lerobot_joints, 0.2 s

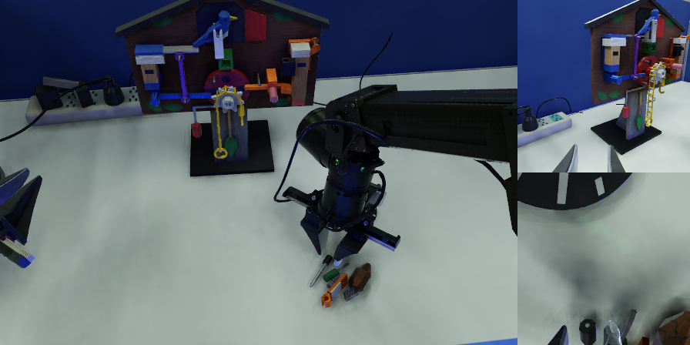R joints 25 122 90 -61 -8 65, 334 -118 19, -14 10 -98, -63 -77 2, 22. L joints 18 97 21 94 54 -12, 364 270 188, 79 -60 14, -61 -80 0, 19. Camera -43 22 618, 68 -6 -73, -9 -100 0
{"right_j1.pos": 25.3, "right_j2.pos": 121.6, "right_j3.pos": 89.8, "right_j4.pos": -61.0, "right_j5.pos": -8.1, "right_j6.pos": 64.6, "right_grip.pos": 24, "left_j1.pos": 17.6, "left_j2.pos": 97.1, "left_j3.pos": 20.8, "left_j4.pos": 93.6, "left_j5.pos": 54.1, "left_j6.pos": -11.5, "left_grip.pos": 21}

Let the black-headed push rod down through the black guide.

{"right_j1.pos": 25.3, "right_j2.pos": 121.7, "right_j3.pos": 89.1, "right_j4.pos": -60.0, "right_j5.pos": -8.2, "right_j6.pos": 65.0, "right_grip.pos": 23, "left_j1.pos": 17.6, "left_j2.pos": 97.1, "left_j3.pos": 20.8, "left_j4.pos": 93.6, "left_j5.pos": 54.1, "left_j6.pos": -11.5, "left_grip.pos": 20}
